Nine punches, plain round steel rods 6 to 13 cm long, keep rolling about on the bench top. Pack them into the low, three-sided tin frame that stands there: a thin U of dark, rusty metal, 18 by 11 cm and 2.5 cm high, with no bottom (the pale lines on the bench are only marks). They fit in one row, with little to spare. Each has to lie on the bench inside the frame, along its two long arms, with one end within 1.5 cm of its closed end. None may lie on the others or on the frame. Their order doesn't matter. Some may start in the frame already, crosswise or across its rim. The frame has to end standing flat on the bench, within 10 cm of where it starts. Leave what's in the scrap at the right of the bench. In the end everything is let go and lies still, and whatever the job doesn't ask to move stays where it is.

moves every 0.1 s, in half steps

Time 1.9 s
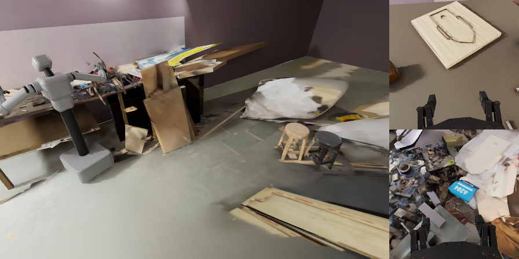C535 R129744910418556510513501599073e213723831 L000745765447556563577501564073e036735667

L513500502497508497460
L525502503493514496460
L538504502487522493460
L554506506485530490476e485430473
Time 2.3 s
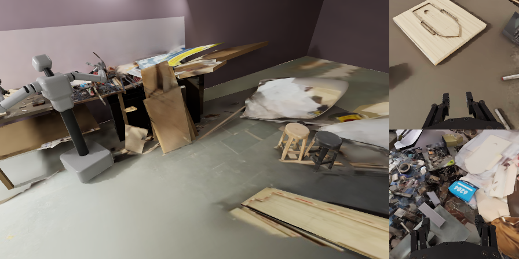C535 R129744910418556510513501599073e213723831 L000746767459562567585500552024e034730665

L552506502483532491488e483426477
L551508498480532494500
L555508502480532494500
L555506505482532493500
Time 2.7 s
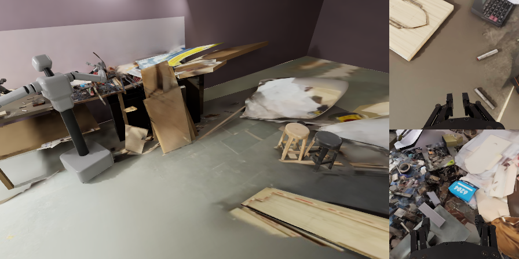C535 R129744910418556510513501599073e213723831 L000747768477572566595501532017e032720662

L555508505480532494500
L555508505480532497500
L555508508482532498500e484462515
L556510509482532498500e483464517
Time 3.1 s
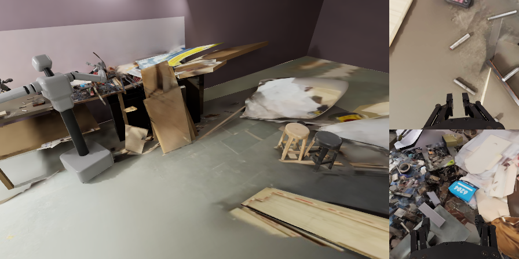C535 R129744910418556510513501599073e213723831 L000750769496582557600501505017e028713666

L555510505480532500500
L558510508482534501500
L559512509482536501500
L561512511480534503500
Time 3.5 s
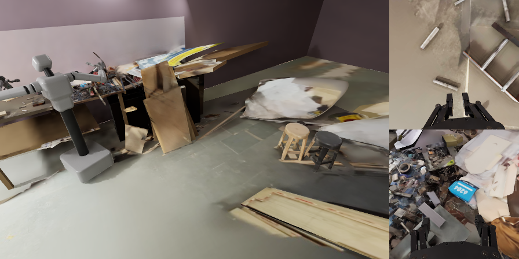C535 R129744910418556510513501599073e213723831 L000753769507589545599500484017e025708670

L559512509480534505500e485460528
L562514509483536505500e487454527
L558514505483534508500
L559514506481534510500
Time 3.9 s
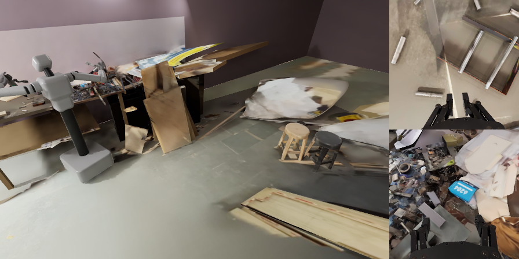C535 R129744910418556510513501599073e213723831 L010756771513595529591501458017e022700677

L562516506481536510500
L562516506483536508500
L558516505483534511500
L558518505483534514500
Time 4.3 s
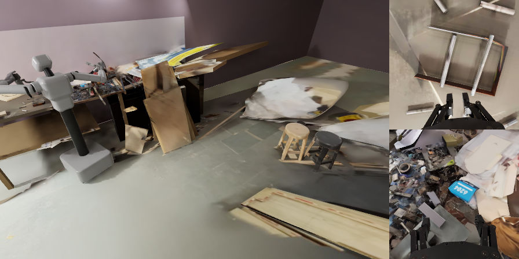C535 R129744910418556510513501599073e213723831 L021759772511598515579500439017e020694684

L555516505486532511500
L545514503489528511500
L535512502490522510500e502460534
L523506500494512503500e505460520
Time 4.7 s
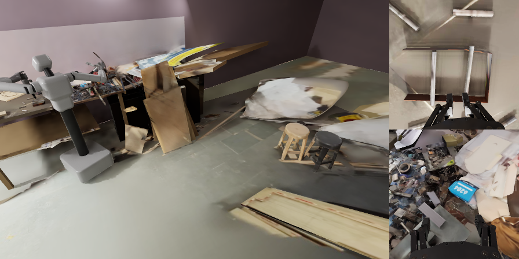C535 R129744910418556510513501599073e213723831 L032762773506600505565500424017e020687693

L511504500497510506500
L514506500496512507500
L521506499494512506500
L517506500496510504500e510464519
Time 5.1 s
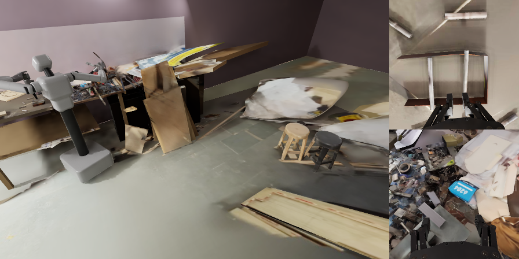C535 R129744910418556510513501599073e213723831 L035763774503600502559500419017e020683696

L514506500497508503500e511458517
L508504500497508506500
L513504499497508506500
L513504499497506503500
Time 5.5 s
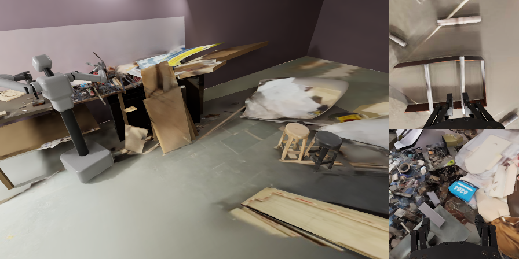C535 R129744910418556510513501599073e213723831 L037764774500600500555500416017e022678699

L506502500e510474510
Le508476506
L493498498
hold
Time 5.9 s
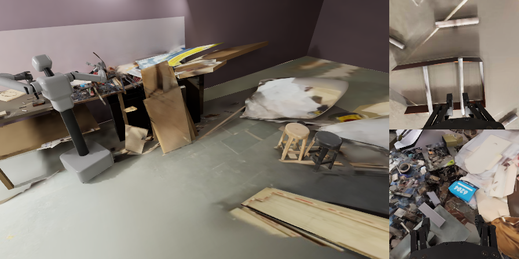C535 R129744910418556510513501599073e213723831 L038764774500600499554500416017e023675700

hold
hold
hold
hold
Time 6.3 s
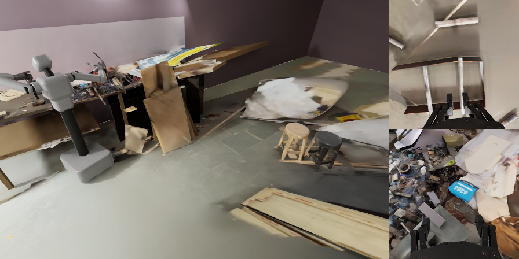C535 R129744910418556510513501599073e213723831 L038764774500600499554500416017e023675700

hold
L494512489
L492522477
L497518480
L500520489e506488500
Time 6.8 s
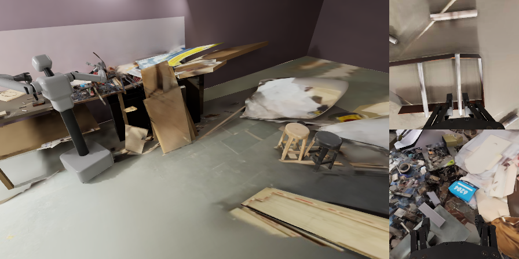C535 R129744910418556510513501599073e213723831 L036767771500600500555500416017e022677698

L502524493e504488504
L499522490
L503512494
L503512497
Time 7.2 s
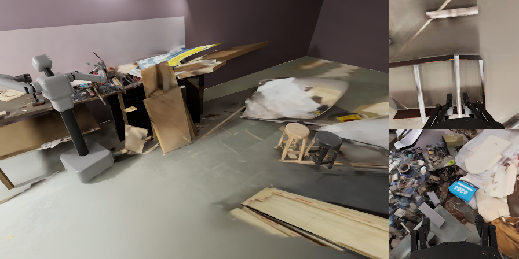C535 R129744910418556510513501599073e213723831 L036770770500600500555500416017e023675698

L503514497
L503516497
L504516499e501496510
L503518497e501494510
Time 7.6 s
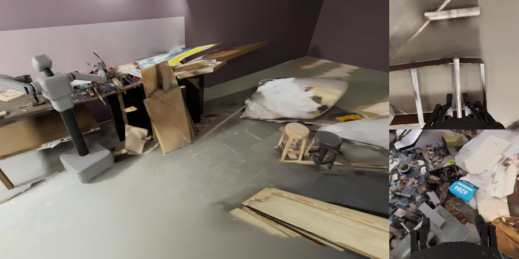C535 R129744910418556510513501599073e213723831 L036774770500600500555500416017e022676699

L500510497
hold
hold
hold
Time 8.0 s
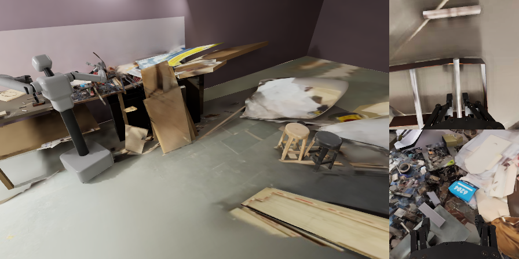C535 R129744910418556510513501599073e213723831 L036774770500600500554500416017e023676700

L503500500500500500483
L503500500500500500483
L500500500500500503493
L500500500500500500494
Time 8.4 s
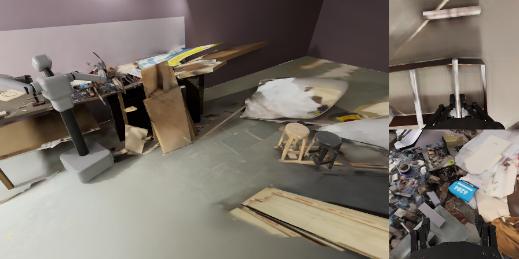C535 R129744910418556510513501599073e213723831 L036774770499600500554500416007e023675700

L500500500500500500494
L499470499
L499440499
L487450521
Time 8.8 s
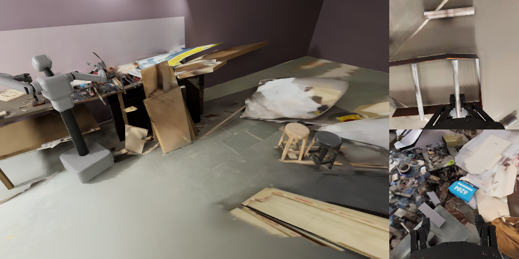C535 R129744910418556510513501599073e213723831 L036768770500600499555499416007e024672699

L477474536
L464490549
L460494559e509486552
L464496552e509484550
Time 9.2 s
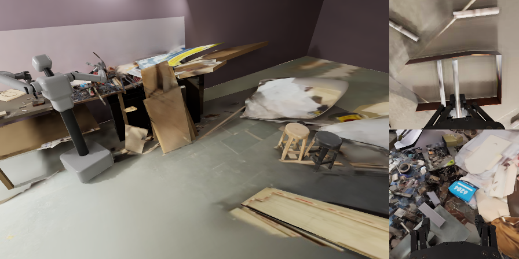C535 R129744910418556510513501599073e213723831 L031766779500600499554499416007e025670705

L460498550
L457500556
L463502550
L464510549
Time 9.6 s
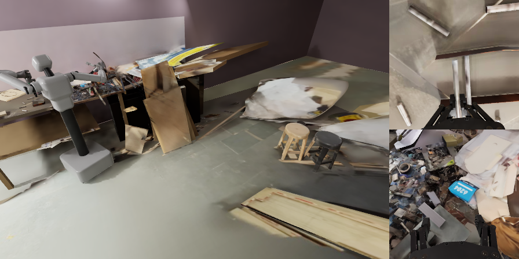C535 R129744910418556510513501599073e213723831 L022766790499600500554500416007e026671716

L464516549e512506555
L467518546e512506552
L476510527
L483508520
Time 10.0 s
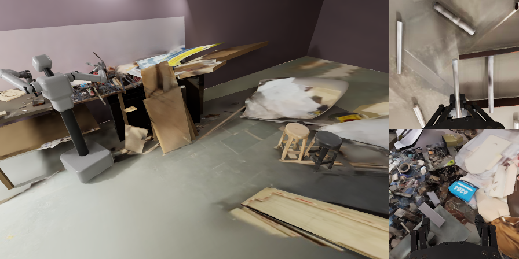C535 R129744910418556510513501599073e213723831 L017769798499600500554500416007e028673725

L481506524
L481506524500502500494
L486506520
L488506514
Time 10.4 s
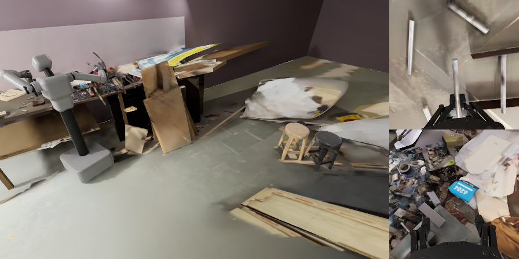C535 R129744910418556510513501599073e213723831 L014770802499600500553500416007e028675729

L490504513
L490502513e508498517
L490502513e508498517
L487502513
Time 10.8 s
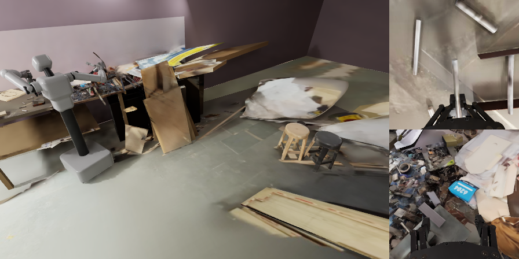C535 R129744910418556510513501599073e213723831 L013771804500600499553500415007e029675732

L491502508
L497502503
hold
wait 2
L499512501
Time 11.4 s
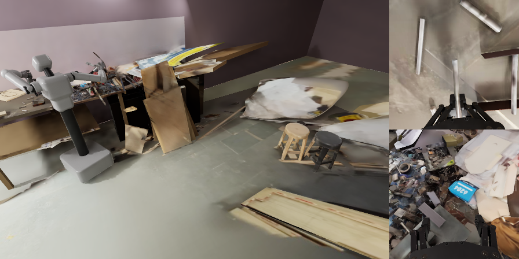C535 R129744910418556510513501599073e213723831 L012771805499600500554500416007e030676733

L499524501
L500526500
L500520500
L500514500
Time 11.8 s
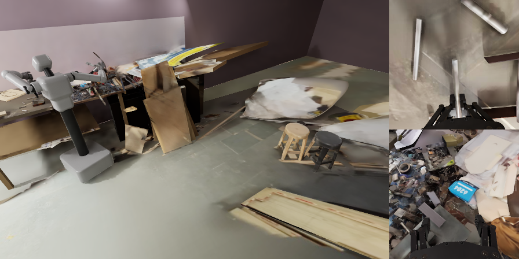C535 R129744910418556510513501599073e213723831 L012776805500600499554500416007e029679734

L500512500
L499514501
L499516501
L500516500
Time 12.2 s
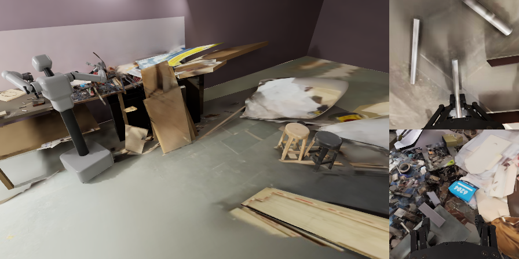C535 R129744910418556510513501599073e213723831 L012778805500600499554500416007e029680734

L500508500
hold
hold
hold
hold
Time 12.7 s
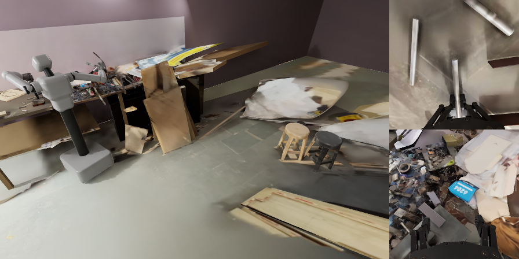C535 R129744910418556510513501599073e213723831 L011779805499600500554500416007e029680734

L500500500500500500514
L500500500500500500512
L500500500500500500509
hold
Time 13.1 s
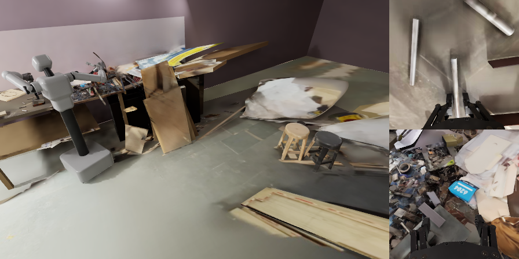C535 R129744910418556510513501599073e213723831 L011779805499600500554500416017e029680734

hold
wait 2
L500474500
L500448500
L506442492500498503500
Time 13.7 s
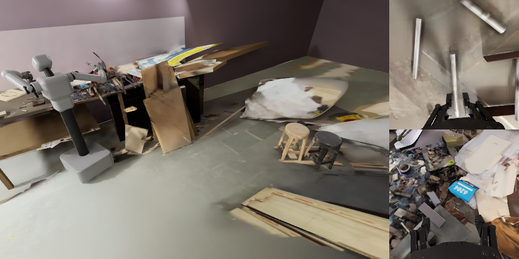C535 R129744910418556510513501599073e213723831 L012773805499600499554500416017e029677733

L513452479497498506500
L526468458494500508500
L535480444493500513500
L536488443493500513500
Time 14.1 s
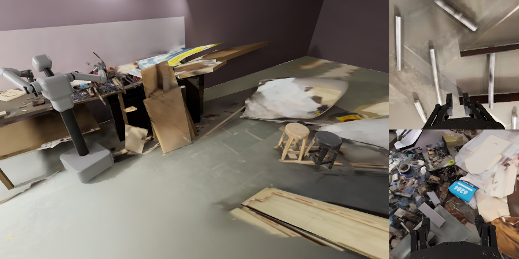C535 R129744910418556510513501599073e213723831 L017768796492600495555500416017e031669728

L523492464494500508500
L517498472496500507500
L517502469496498507500
L519504471496500504500
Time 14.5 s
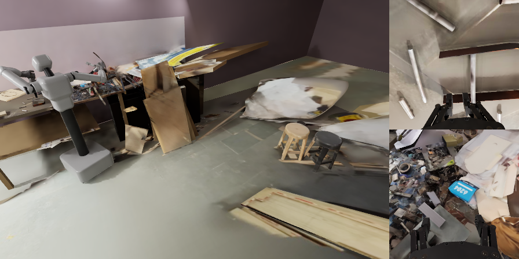C535 R129744910418556510513501599073e213723831 L021768789486599491555500417017e032666725

L513502476497500503500
L512502480497500503500
L509500486499500504500
L507500487
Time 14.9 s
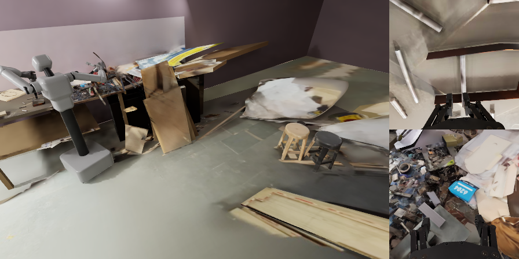C535 R129744910418556510513501599073e213723831 L023768786484598490555500416017e032664723

L507500487497498503500
L507502487
L510502487
L506500492
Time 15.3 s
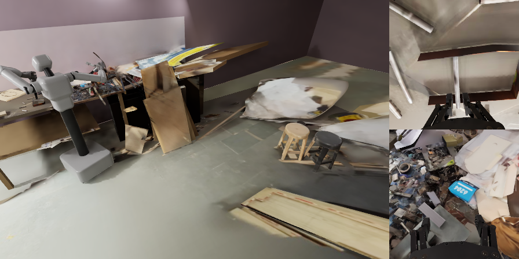C535 R129744910418556510513501599073e213723831 L025769783483598488556500417017e032664723

hold
hold
hold
L501514501499500501500
L503524503
